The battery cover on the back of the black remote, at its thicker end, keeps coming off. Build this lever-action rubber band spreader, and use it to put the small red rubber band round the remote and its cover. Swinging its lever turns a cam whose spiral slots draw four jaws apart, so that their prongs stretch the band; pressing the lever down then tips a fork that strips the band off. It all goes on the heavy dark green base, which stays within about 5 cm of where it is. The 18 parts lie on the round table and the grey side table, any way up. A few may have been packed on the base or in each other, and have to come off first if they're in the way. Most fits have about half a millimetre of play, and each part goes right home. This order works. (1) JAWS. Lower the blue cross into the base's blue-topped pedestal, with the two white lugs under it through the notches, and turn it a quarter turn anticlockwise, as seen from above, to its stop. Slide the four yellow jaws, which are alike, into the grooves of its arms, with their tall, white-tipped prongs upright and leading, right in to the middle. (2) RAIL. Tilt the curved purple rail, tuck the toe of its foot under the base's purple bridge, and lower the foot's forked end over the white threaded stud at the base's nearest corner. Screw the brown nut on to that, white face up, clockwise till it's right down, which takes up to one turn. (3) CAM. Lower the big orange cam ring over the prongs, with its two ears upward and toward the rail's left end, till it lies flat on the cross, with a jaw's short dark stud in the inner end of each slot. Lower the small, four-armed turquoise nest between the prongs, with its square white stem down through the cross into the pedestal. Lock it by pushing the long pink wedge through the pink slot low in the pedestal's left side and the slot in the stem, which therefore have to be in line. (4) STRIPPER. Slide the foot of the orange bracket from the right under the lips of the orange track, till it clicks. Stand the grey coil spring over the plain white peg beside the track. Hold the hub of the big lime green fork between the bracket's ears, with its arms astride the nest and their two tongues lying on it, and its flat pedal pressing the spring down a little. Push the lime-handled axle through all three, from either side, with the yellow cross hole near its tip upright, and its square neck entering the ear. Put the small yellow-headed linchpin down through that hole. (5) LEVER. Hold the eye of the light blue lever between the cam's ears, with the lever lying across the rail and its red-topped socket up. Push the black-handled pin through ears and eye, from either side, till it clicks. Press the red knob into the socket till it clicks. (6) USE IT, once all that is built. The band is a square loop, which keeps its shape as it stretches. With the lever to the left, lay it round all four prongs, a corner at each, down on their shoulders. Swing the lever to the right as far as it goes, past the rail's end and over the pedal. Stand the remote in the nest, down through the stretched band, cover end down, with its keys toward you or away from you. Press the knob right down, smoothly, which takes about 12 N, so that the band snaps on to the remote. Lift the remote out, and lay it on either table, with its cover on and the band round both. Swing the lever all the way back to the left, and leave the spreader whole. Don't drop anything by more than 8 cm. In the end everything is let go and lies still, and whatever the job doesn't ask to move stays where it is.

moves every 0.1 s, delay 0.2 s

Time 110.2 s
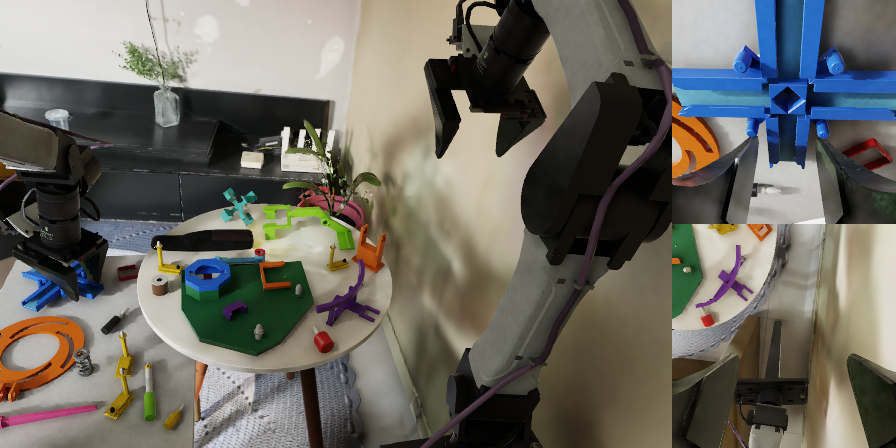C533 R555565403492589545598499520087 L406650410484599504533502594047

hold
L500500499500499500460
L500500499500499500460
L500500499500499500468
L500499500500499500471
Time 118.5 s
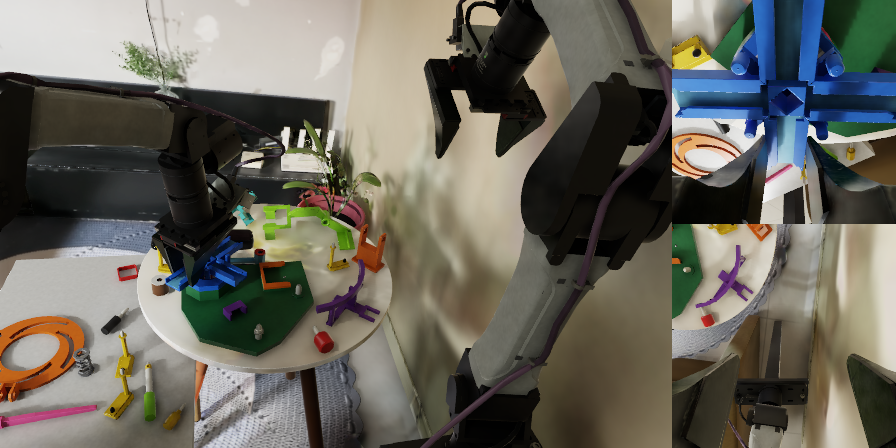C533 R555565403492589545598499520087 L457627396508599514585500447030

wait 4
L498500501
L498500502
L498500502
L498500502
L498500502
L498500502
L498500502
L498500502
L498500502
hold
hold
hold
L501500502
hold
hold
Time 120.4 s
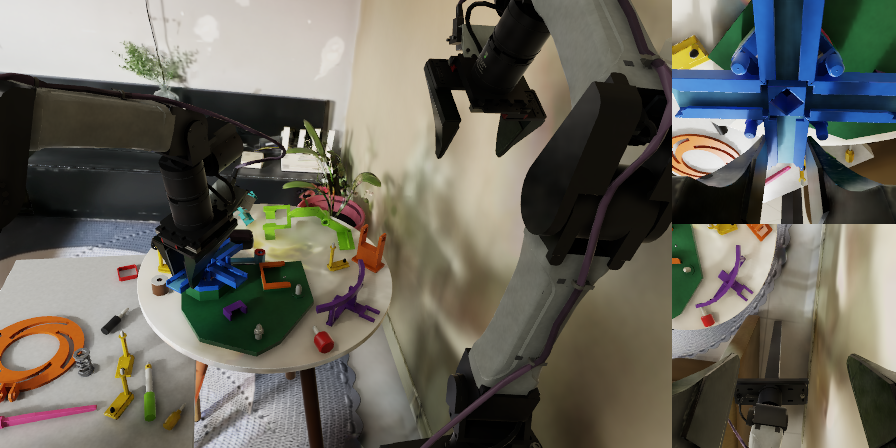C533 R555565403492589545598499520087 L457627396508599514585500448030

L500502500
L500502500
L500502500
L500503499
L500503499
L499503499
L499503499
hold
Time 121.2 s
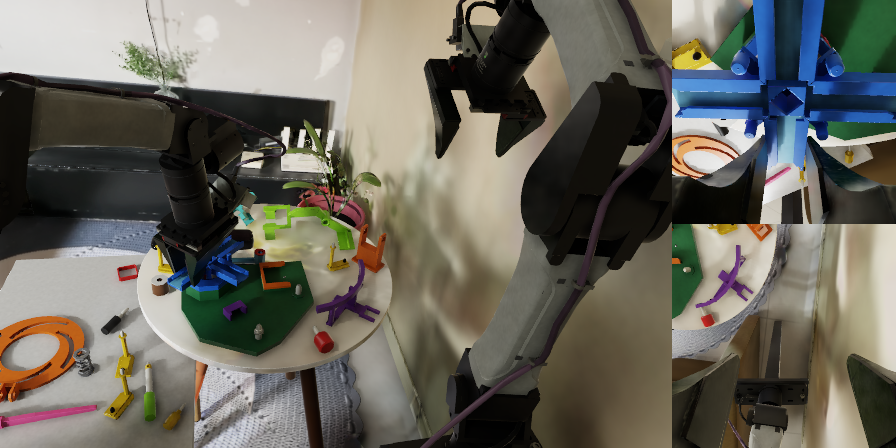C533 R555565403492589545598499520087 L457627396509599515585500448030

hold
hold
hold
L499501499
L499501499
hold
L499501499
L499501499
L499501498
L499501498
L499501498
L499501498
L499501498
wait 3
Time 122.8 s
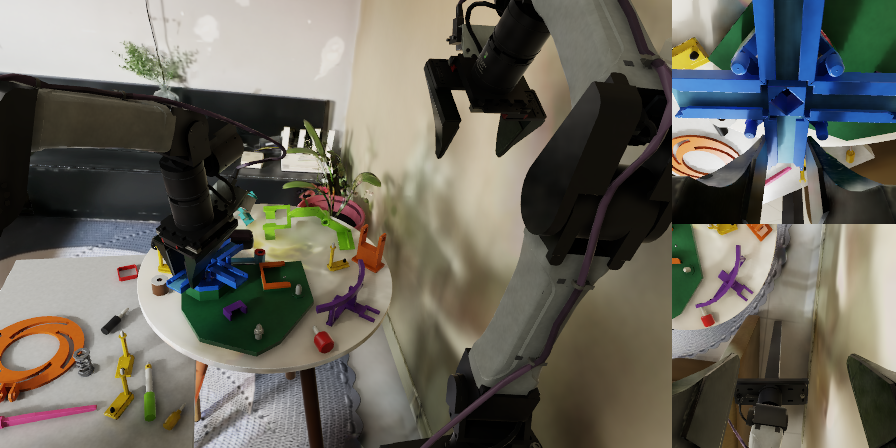C533 R555565403492589545598499520087 L457627396508599514585500447030

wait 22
L500499501
L499500501
hold
hold
hold
hold
L499501501
L500503500
L500504501
L500505501
L500508501
L500510501
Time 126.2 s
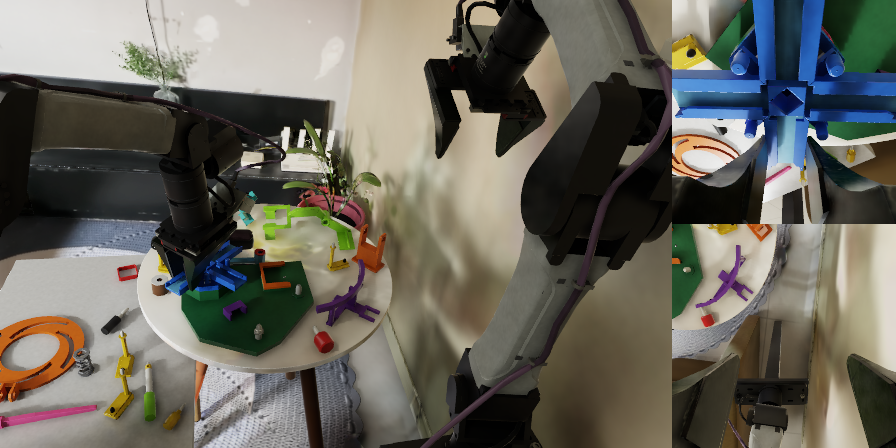C533 R555565403492589545598499520087 L457628395508599513585500447030

L500511501
L500511501
L500510501
L500510501
L500510501
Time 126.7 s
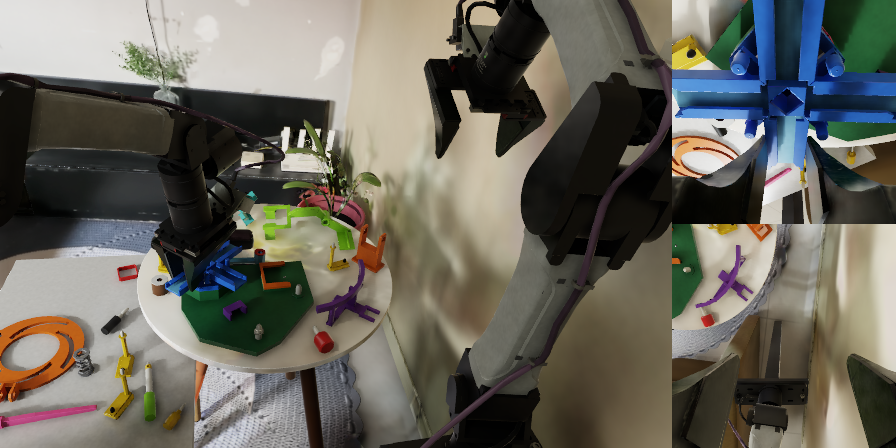C533 R555565403492589545598499520087 L457628395508599514585500447030

L500510502
L500510502
L500510502
L500510501
L500510501
L500510501
L500510501
L500510501
L500510501
L500508502
L501506503
L501504504
L501502505
L502502504
L503503502
L501503502
L500504502
L499504503
L498504504
L499504504
L501505504
L501507504
L501509503
L501510503
L501512503
L500512502
L500512502
L500512502
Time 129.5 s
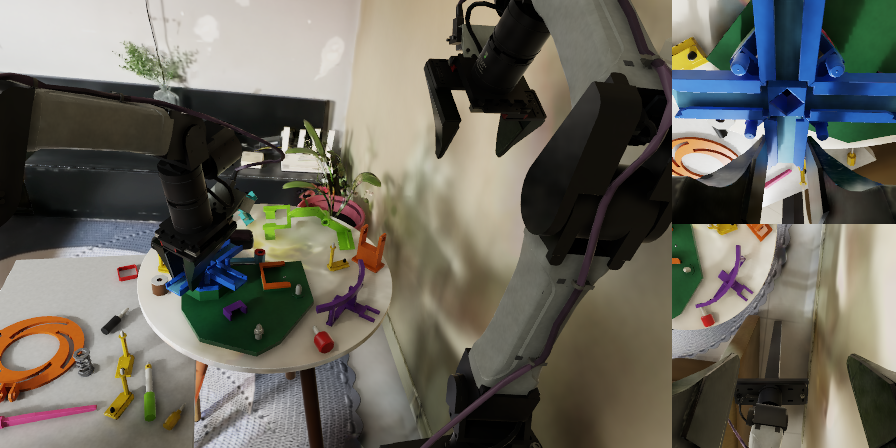C533 R555565403492589545598499520087 L457628396509598515585500447030

L500512502
L500512502
L500512502
L500512502
L500512502
L500512502
L500512502
L500512502
L500512502
L500512502
L500504501
L499496499
L499497499
L499497499
L499497499
L499497499
L499497499
L499497499
L500497500
L500497500
L500497500
L500497499
L500497499
L500497499
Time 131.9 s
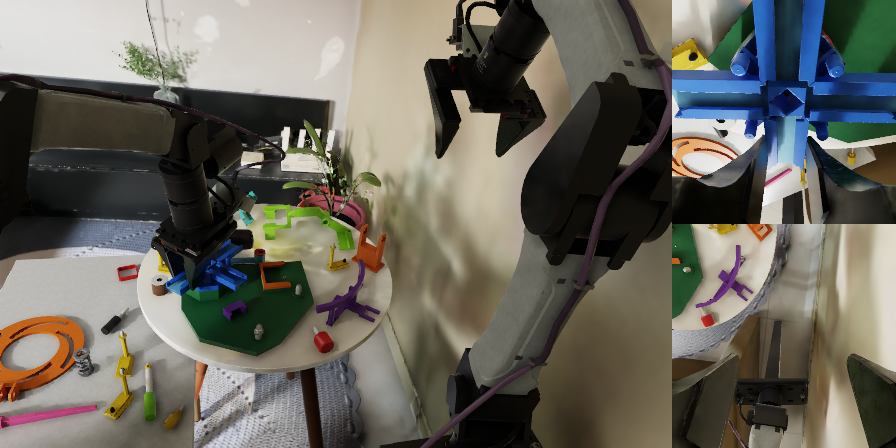C533 R555565403492589545598499520087 L457628396508599514585500447030

L500497499
L500498499
L500498499
L500498499
L500498499
L500498499
L500498500
L500498499
L500498500
L500498501
L500498501
L500498501
L501498501
L501498501
L501498501
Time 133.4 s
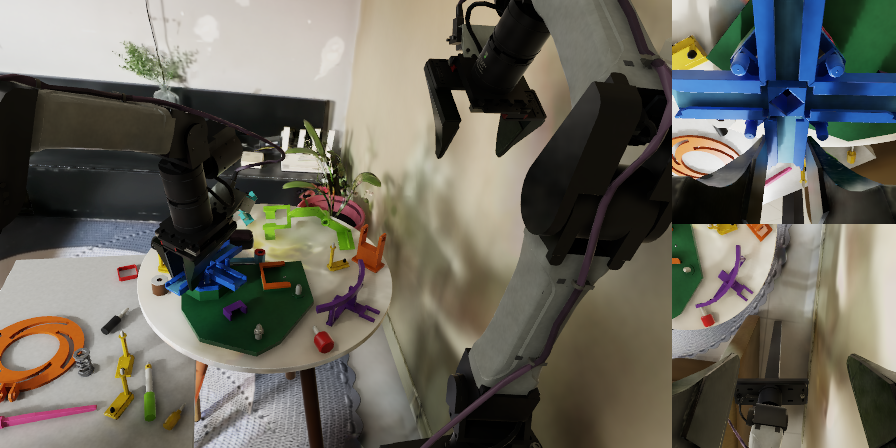C533 R555565403492589545598499520087 L457628395508599514585500447030

L501498501
L501499501
L501499501
L501498501
L501499501
L501498502
L501498502
L501498502500500500490
L501499502
hold
L499503498
L499504497
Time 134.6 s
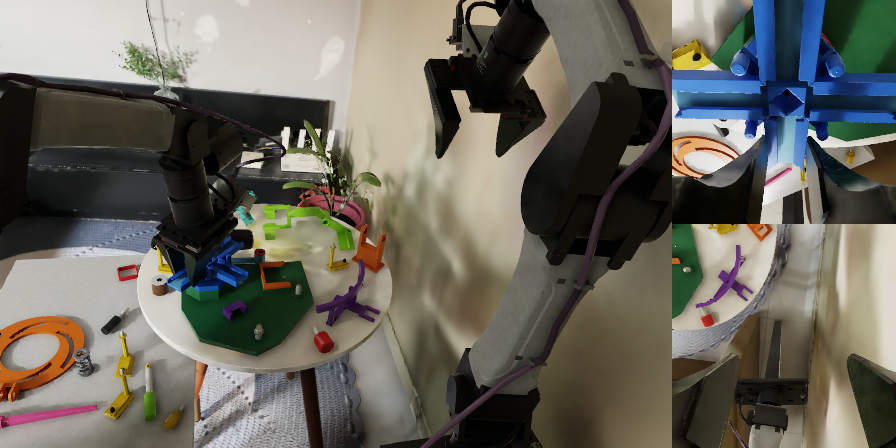C533 R555565403492589545598499520087 L457627396509599515585500447030

L499504497
L499503498
L499504499
L499503499
L500503500
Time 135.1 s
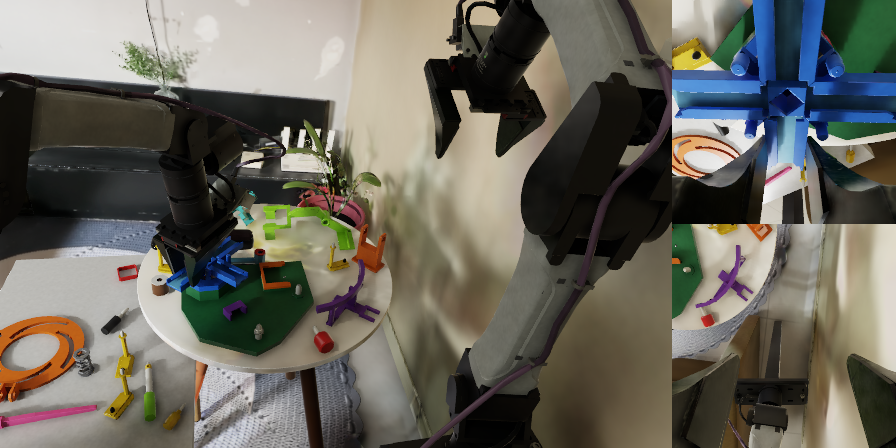C533 R555565403492589545598499520087 L457627396508599514585500447030

L500503500
L500503500
L500503500
hold
hold
hold
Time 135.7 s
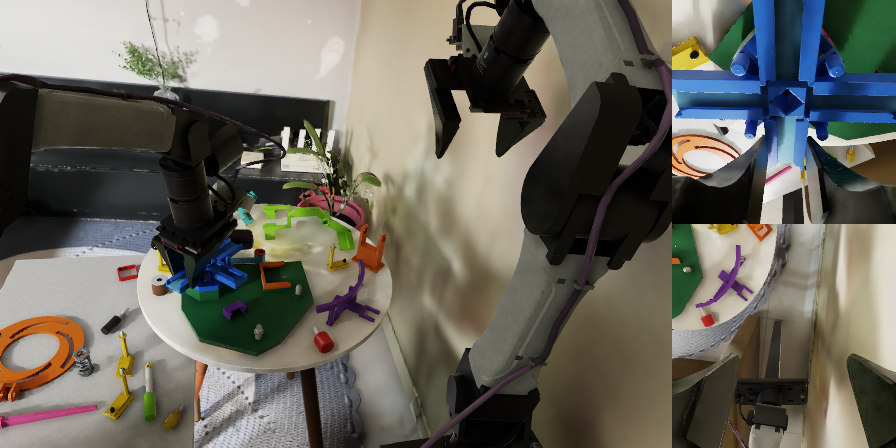C533 R555565403492589545598499520087 L457627396508599514585500447030

hold
L500501500
L500503500
L500504500
L500505500
L500506500
L500507500
L500510500
L500513499
L500513499
L500512499
L499512499
L499512499
L499512499
L499511499
L500511499
L499511499
L499511499
L499511499
L499511499
L499511499
L500511499
L500511499
L500509500
L500507501
L501504502
L501502502
L502502501
L502503499
L501503500
L499504500
L499504501
L498504502
L500505502
L501505502
L501507501
L501508501
L500510501
L500512501
L500512501
L500512501
L500512501
L500512501
L500512501
L500512501
L500512501
L500512501
L500512501
L500512501
L500512501
L500512501
L500512501
L501504500
L502497499
L499496500499508500490
L496495502499515500490
L494495504499522500490
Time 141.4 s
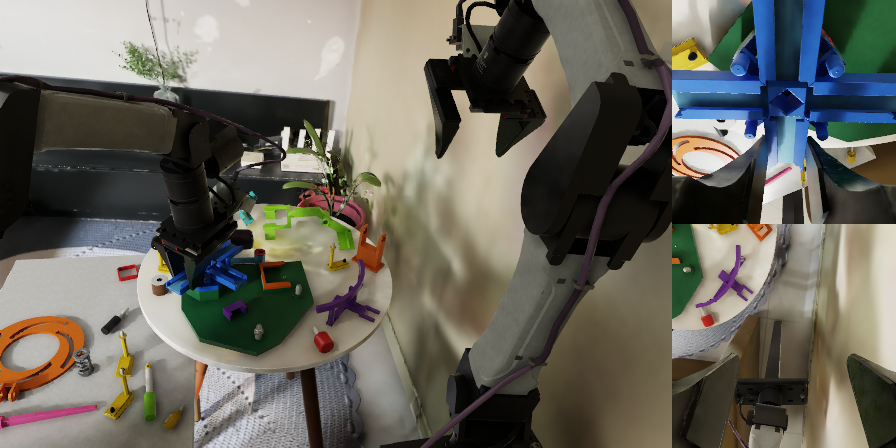C533 R555565403492589545598499520087 L457628396508599513585500447030

L493495506500525500490
L492495505499526500490
L492495504499527500490
L493495504498528500490
L493495504498528500490
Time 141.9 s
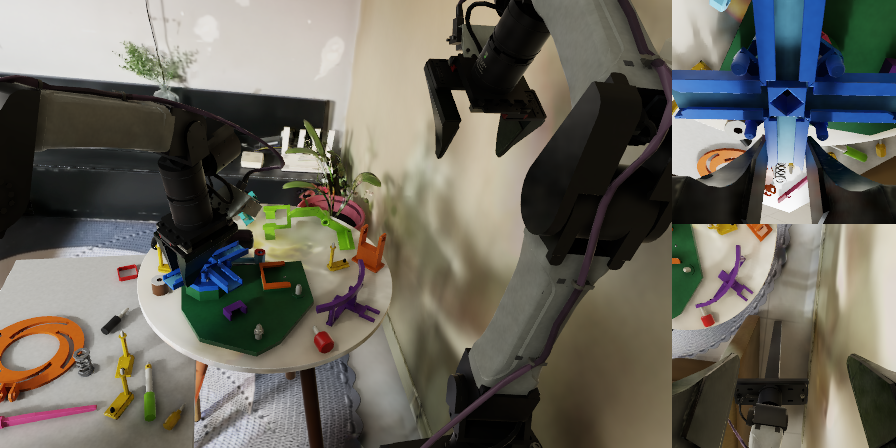C533 R555565403492589545598499520087 L455628398510599513572502431030

L493495503498529501490
L493495502498529501490
L494495502497529501490
L494495502497529500490
L495494501496528500490
